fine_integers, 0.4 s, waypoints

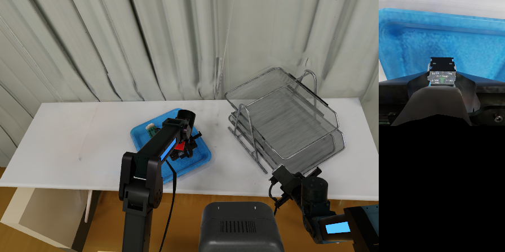R 412 -166 112, 83 22 -51, -49 72 -49, 4. L 519 207 68, 26 19 -95, -60 80 -1, 34. Camera -6 1 956, 58 17 -80, 10 -99 -14
41178,-16568,11185,-8885,19121,-2082,422,51943,20728,6815,-8918,26815,1381,3392

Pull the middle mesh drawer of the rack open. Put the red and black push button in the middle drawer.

36160,-19762,10957,-9013,19037,-2121,0,50396,21108,10806,-8954,26783,1564,2725
